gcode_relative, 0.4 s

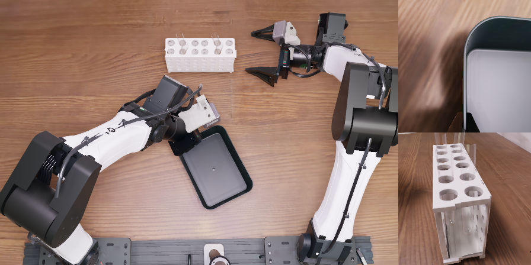R 468 -140 87, 19 97 -16, 98 -19 -1, 96. L 271 1 32, 6 -51 -86, -89 -42 19, 1. Camera 44 -11 906, 26 1 -97, -1 -100 -1

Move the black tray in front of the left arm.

T2 G91 G1 X0.5 Y0.5 Z6.5 A0.0 B0.1 C0.0 S0.0
